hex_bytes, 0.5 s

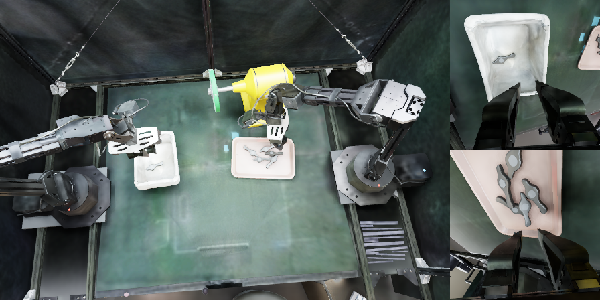R 176 992 354, 14 90 -40, 24 37 90, 24. L -239 890 296, 25 97 4, 95 -26 16, 22. Camera 1044, -1 95 32, 100 1 0

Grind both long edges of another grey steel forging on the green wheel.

7E67FE8AB8008008009AC8268B47196847F380A9ED
